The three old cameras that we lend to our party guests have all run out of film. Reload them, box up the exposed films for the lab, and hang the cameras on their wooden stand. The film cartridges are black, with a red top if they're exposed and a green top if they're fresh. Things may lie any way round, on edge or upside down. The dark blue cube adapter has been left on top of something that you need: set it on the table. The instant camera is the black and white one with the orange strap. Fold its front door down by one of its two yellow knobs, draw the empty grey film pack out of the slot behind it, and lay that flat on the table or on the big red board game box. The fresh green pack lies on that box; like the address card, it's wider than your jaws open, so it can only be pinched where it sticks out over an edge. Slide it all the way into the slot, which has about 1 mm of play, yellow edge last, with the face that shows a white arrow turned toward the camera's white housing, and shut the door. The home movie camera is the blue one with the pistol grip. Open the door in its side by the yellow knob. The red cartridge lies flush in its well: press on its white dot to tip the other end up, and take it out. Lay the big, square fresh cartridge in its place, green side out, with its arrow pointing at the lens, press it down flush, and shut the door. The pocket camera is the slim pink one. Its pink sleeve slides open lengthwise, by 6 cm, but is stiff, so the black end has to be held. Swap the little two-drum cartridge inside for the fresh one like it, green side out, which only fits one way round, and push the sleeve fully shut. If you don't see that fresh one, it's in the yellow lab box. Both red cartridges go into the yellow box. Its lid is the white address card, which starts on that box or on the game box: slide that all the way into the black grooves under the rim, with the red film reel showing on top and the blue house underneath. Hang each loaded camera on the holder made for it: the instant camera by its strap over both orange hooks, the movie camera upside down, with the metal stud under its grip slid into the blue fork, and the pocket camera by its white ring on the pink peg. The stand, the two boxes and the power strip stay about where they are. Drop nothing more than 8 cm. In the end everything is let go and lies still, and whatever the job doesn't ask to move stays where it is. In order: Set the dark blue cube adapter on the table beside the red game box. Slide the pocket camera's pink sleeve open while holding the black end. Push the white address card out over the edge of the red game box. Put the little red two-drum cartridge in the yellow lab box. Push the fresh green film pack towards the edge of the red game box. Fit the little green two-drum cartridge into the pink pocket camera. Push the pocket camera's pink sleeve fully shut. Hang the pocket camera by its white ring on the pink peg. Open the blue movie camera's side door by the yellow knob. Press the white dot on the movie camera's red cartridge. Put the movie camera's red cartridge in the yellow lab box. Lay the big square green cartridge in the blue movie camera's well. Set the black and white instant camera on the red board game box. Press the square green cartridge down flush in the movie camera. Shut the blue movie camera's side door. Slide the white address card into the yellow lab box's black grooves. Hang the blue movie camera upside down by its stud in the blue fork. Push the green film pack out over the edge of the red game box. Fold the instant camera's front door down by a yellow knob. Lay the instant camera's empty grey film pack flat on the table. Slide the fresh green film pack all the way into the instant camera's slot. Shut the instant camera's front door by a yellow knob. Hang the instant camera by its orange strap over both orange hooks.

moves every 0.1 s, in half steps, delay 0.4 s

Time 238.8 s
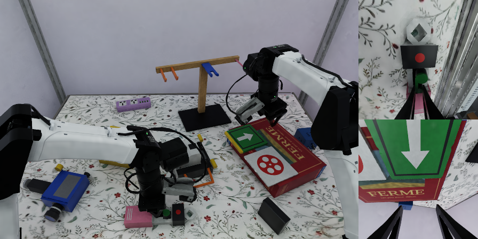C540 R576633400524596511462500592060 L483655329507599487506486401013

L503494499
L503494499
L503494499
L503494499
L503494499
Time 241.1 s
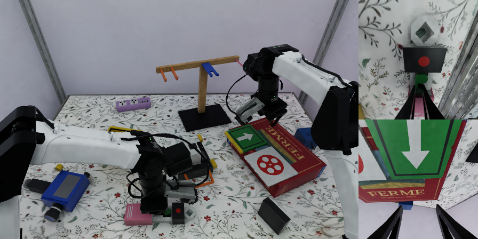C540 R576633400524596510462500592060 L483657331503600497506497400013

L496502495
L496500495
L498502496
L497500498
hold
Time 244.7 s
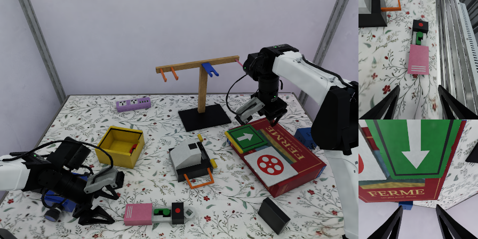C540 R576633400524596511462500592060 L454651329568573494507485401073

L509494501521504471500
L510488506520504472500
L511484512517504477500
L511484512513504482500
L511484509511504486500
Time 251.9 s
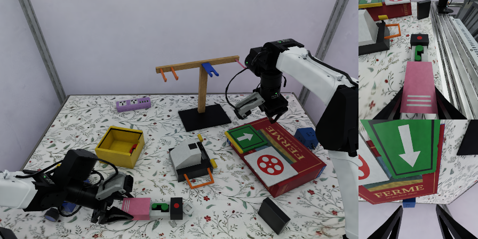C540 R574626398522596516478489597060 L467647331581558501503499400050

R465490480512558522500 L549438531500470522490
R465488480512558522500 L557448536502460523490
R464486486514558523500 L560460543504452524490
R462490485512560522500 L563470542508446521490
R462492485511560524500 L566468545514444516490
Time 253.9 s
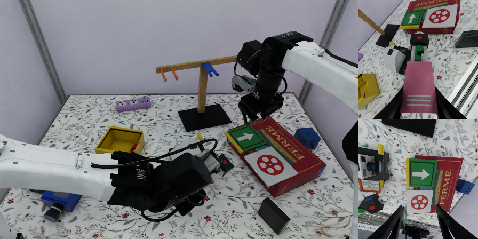C540 R556616381503599516590490543060 L509630337541569560562527426050

R465498485499558523518 L527446536514484471490
R466500486499558523512 L525450532513486473490
R466502486498558525500 L523452531512486474490
R466502486497560524500 L522456528511488476490
R465502487497560524500 L519466519507490481490
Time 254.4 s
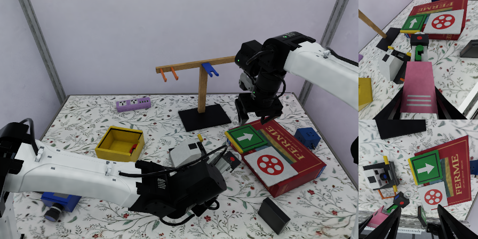C540 R552614376497599515600502507077 L516634340541564565566528431050

R464504486495560523500 L514478511506494487490
R464506486495558523500 L510492504503498492490
R466508486493558522500 L506502499
R467508489494554520500 L502508497
R473508495495544518500 L499512494
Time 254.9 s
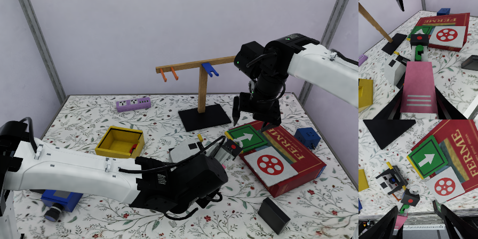C540 R549614371491599515597512478077 L518629344542557570573525436050

R475512498498536515500 L499512494
R477516502497530512500 L499512494
R477520502498526511500 L498510496
R475522503498524511500 L498508496
R477520502498520511500 L498506496
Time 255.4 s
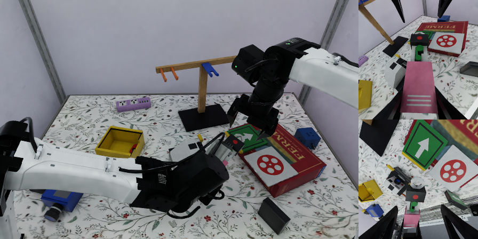C540 R545614366486598513583519448077 L519627345543555572574523437050

R480512506501514510500 L498506496
R483508508503510507500 L498506496
R485506509504506505500 L498506496
R486506508 L498506496
R486508508 L498506496
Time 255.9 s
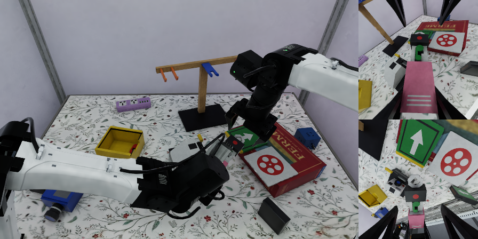C540 R544617365484598512575520437077 L519628345543555572574523437050

R487508509 L498506496
R489508507 L498506496
R494506506 L498506496
R495506504 L497504498
R499504502
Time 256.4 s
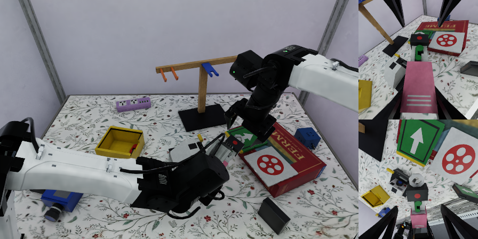C540 R543617365483598514573522435077 L519628345543555572574523437050

hold
R500504500
hold
hold
R500504500
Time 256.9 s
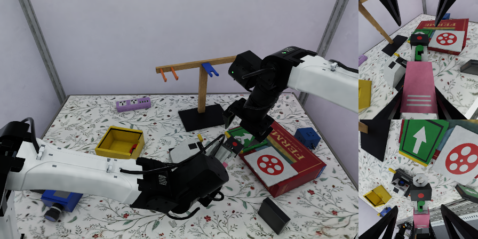C540 R542617366482597515572524435077 L519629344543556571574523437050

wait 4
R499516502
R496528502
R494540501
R492544505502500501500
R490538508
R490530512507502504500
R489522514508502505500
R491512511507502504500
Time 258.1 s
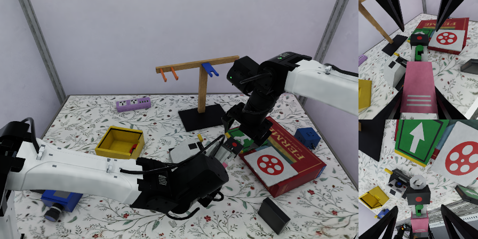C540 R542623365483598513573521435077 L519629344543556571574524437050

R491508511507502504500
R494506510507502504500
R496512507
R497516505
R496510507
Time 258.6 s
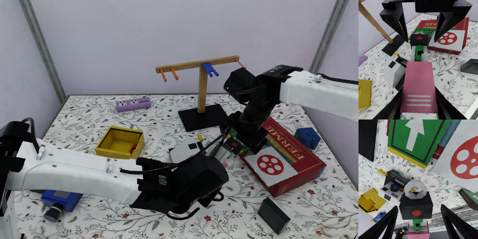C540 R541628366483598513573522435077 L519629344543556571574524437050

R496502507
R497498508
R498498506
R500498504
hold
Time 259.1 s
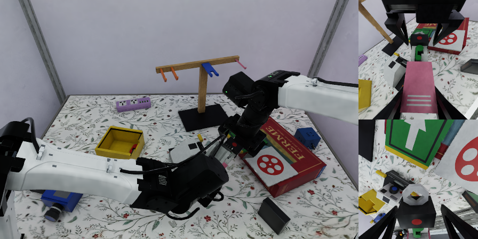C540 R540631366482597514573523435077 L519629344543556571574524437050

hold
hold
R502496501
R502496501
R502496501
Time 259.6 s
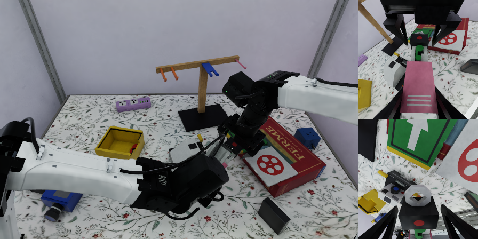C540 R539631367481597515572524435077 L519629344543556571574524437050

R502496501
R502496501
R502496501
R502496501500500500460
R502496501500500500460
R502496501500500500472
R503496499500500500486
R503496499500500500486
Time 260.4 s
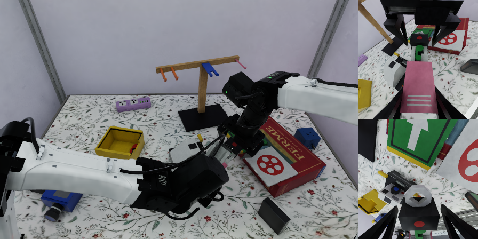C540 R539631367481597515572524435070 L519629344543556571574524437050

R502496501500500500486
R502496501
R502496501
R500496500
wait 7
R499496502
hold
hold
hold
L508500510
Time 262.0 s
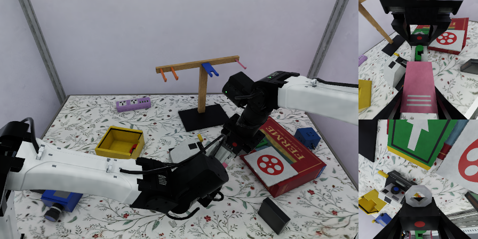C540 R539631367481597515572524435050 L519629344543556571574524437050

L517500518
L526502526
L532500535
L541502543
R500504500 L545506548
R500506500 L538508541
R500506500 L536508537
R500506500 L534508536
R501506498 L536508537
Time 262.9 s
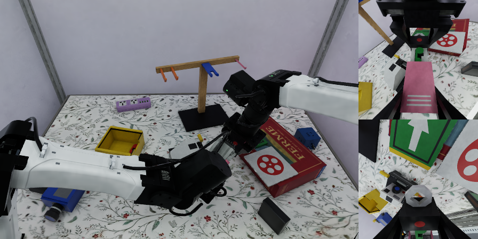C540 R540630367481597516572525435050 L521628346543556571573525436050

R500506500 L532508532
R500506500 L530510531
R500506500 L528510530
R498506499 L532510532
R499506497 L532510535
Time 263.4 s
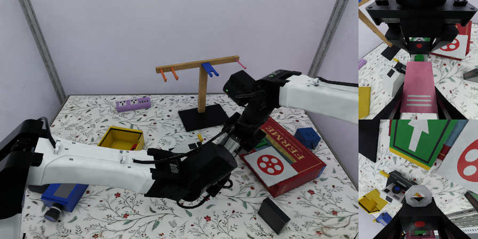C540 R540630367481597516572525435050 L525628351543556571573525436050

R499506497 L530510531
R499504497 L526510526
R498504499 L522510521
R499504497 L520510520
R499504497 L520510520
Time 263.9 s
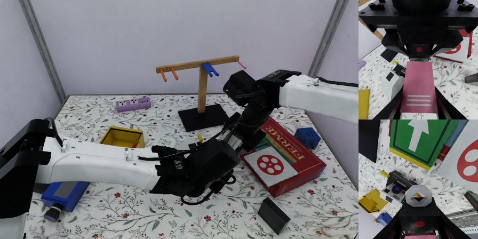C540 R540630367481597516572525435050 L526628352543556571573525437050

R499504497 L518510516
R499504497 L511508509
R499504497 L505508503
R498504499 L503508502
R497504498 L503508502
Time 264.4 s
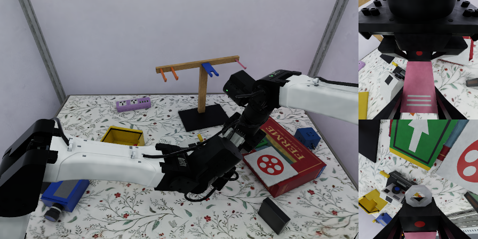C540 R540630367481597516572525435050 L529628355543556571573525437050

R497502498 L502506501
R496500495 L500504500
R496500495
R496500495
R496500495 L500500500
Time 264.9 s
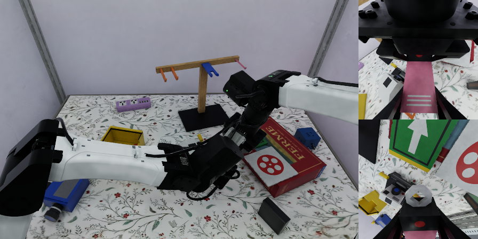C540 R540631368482597516572524435050 L529628356543556571573524436050

R495498497 L499498502
R495498497 L499498502500500500529
R495498497 L499498502500500500529
R497498498 L497498501499500502524
R504496505 L495500492
R508496510505502496490 L497502486498502506500
R510496511505502496490 L496506488498502506500
R508496510505502496490 L494508487498502506500
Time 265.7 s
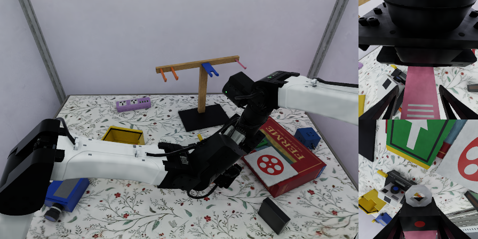C540 R539631366480597514572524435050 L530628357544555571574523437077

R508496510 L494508491498502506500
R506496509 L486494477
R506496506 L478478460
R502496504 L469464445
R501496503 L460446437
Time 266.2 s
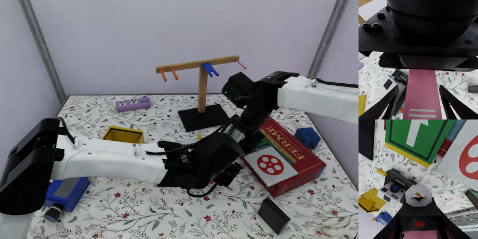C540 R539631366480597514572524435050 L529628357543555571574523437077

R501496503 L448432443501496498500
R499496502 L440430457503492499500
R499496502 L427448489501488506500
R497496501 L414468512500486512500
R497482512505494503490 L408486534496484517500
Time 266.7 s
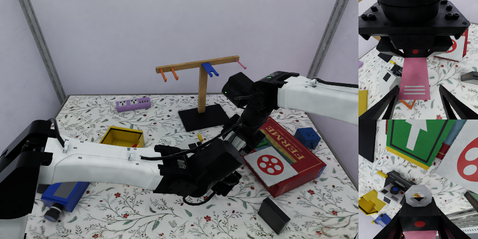C540 R540631367482597515572524435050 L527625348544558568571523434077

R497466524510490504490 L406494547494484520500
R493460545518484505490 L403496559494482520500
R491460563526478507490 L406498559493484519500
R495472575532476506490 L409496551491488518500
R494482584537474505490 L412494546489490517500
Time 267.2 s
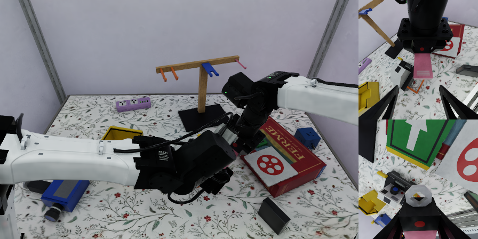C540 R539631367482597516572524435050 L519617347541560569573525436077

R492482592544472505490 L413496544489492517500
R490484598549472505490 L411496543488492516500
R493488600550472503490 L410498540488492516500
R499494599551474502490 L410498538485494516500
R503492599553474498490 L409498535485494516500
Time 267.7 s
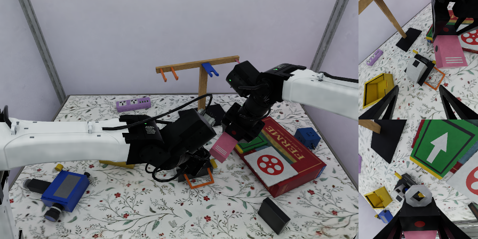C540 R539625376476593527578535448050 L504618358526567569577529443077

R504490598556474498490 L409498532486494515500
R507484597560476495490 L410496530484494514500
R508480595561476494490 L410492526485494512500
R512474593564478493490 L410494523484494511500
R515466592565480491490 L409494520484494511500
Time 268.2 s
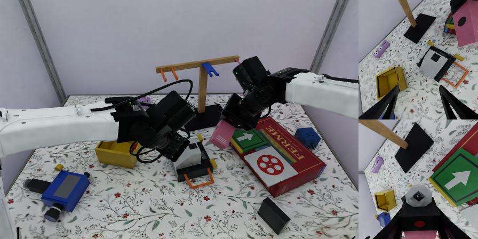C540 R539623390470584545583546470050 L490620368514575565578532446077

R519464586567482491490 L408494518482494510500
R523460583569484489490 L406492514482494510500
R526458575568486486490 L405492511481492507500
R529450570571488486490 L405490508480492506500
R532446565572490484490 L405490504481492504500
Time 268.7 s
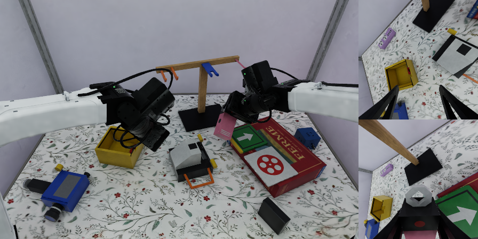C540 R542623403467570563588547494050 L475621375504582558580532449077

R536446559570492483490 L405490501479492503500
R541444552571496481490 L408488496480494502500
R544440547572498479490 L408490492480494502500
R545442538571500478490 L410490488478494500500
R549442531571502478490 L411492484478494500500
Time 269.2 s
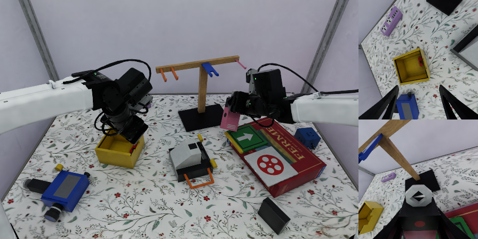C540 R547621412466551579591538514050 L457623379495588547583530452077

R549442527569504477490 L412494478478492498500
R553442522570506476490 L415494474478492498500
R542444531563506479490 L417494471477492495464
R534446540558506480490 L417496466477492495464
R517450548545504488490 L420500461477492492476
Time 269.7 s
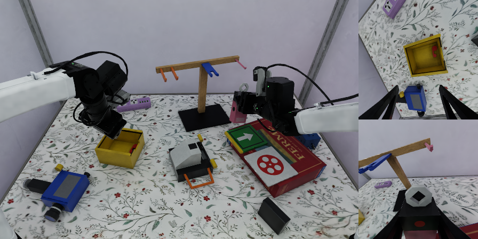C540 R556617418471526592595518525050 L439624381490594533587525457077

R505452553535502494490 L421500457477492492500
R499442542530502498490 L425504450476492489500
R501434529528502501490 L426510446474490488500
R505440515525500502490 L430518439473490487500
R505450510522500502490 L434524437473490487500
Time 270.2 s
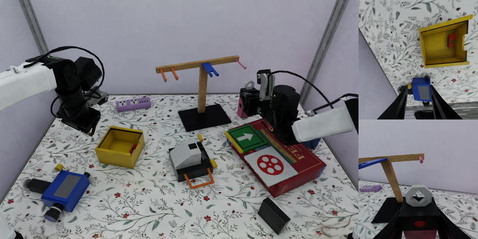C540 R561618424475512596597501525050 L423624379490597521591517463042

R505452510522500502490 L444528436474492486500
R505452510522500502490 L456528439478494486500
R505456508519500503490 L468526446482496487500
R503466507515500502490 L482526453486500489500
R499478502509500501490 L490524460489502491500
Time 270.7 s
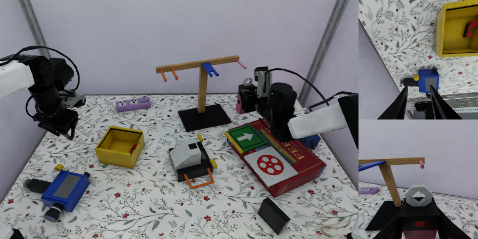C540 R560616427475509596597500525050 L410625375494599510595509472042

R497490501 L495524466491502492500
L496522469493502493500
R498504499 L494520475497500493500
R498506499 L495518478497500493500
R498506499 L494518480499500494500
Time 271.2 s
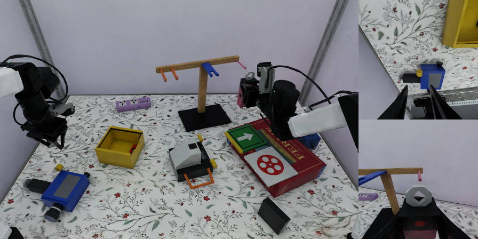C540 R561610428476500597597498524050 L404630369498600502597502476042

R498506499 L496514483
R498506499 L497510482
R498506499 L499506483
R498506499 L499504483
R498506499 L499504483
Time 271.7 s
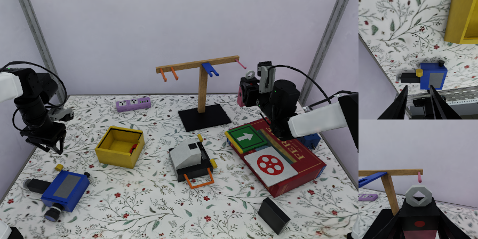C540 R561609428476499597597498524050 L403633367500600499597500477042

R498506499 L499504483
R498506499 L500502486
R498506499 L501500491
R498506499 L502500494
R498504499 L500502496
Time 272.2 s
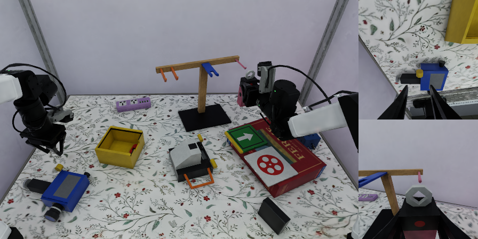C540 R561609428476499597597498524050 L402634366501600499597499476042

R498504499
hold
hold
hold
hold
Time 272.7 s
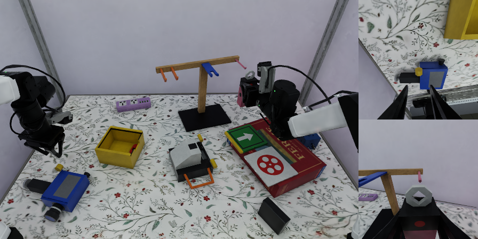C540 R561609428476500597597498524050 L402634365502600499597498476042

R499498509
R498496518499498502490
R498494525
R497490527
R498488525
R500490522501498503490
R502490523
R502492523498496503490
